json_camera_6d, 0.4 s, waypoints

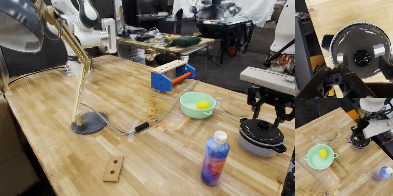R 369 71 512, 5 88 48, -53 -38 76, 55. Camera 428, -2 -87 -49
{"arm": {"position": [0.369, 0.071, 0.512], "rotation": [-0.849, 0.293, -0.440, -0.526, -0.384, 0.759], "gripper": 0.055}}

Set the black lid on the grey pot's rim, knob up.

{"arm": {"position": [0.368, 0.007, 0.478], "rotation": [-0.849, 0.282, -0.446, -0.527, -0.403, 0.748], "gripper": 0.055}}
